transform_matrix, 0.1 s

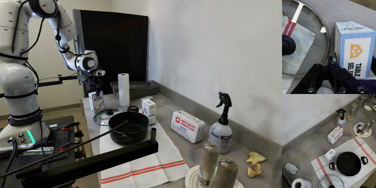R 366 317 142, 1 0 -100, -34 94 0, 55. Camera 258 -797 564, 38 85 -36, 91 -41 0
matrix: -0.940 -0.340 0.009 0.366 -0.340 0.940 -0.001 0.317 -0.008 -0.004 -1.000 0.142; gripper: 0.055

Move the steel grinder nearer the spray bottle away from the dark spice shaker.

matrix: -0.940 -0.340 -0.003 0.362 -0.340 0.940 -0.002 0.313 0.003 -0.001 -1.000 0.157; gripper: 0.067
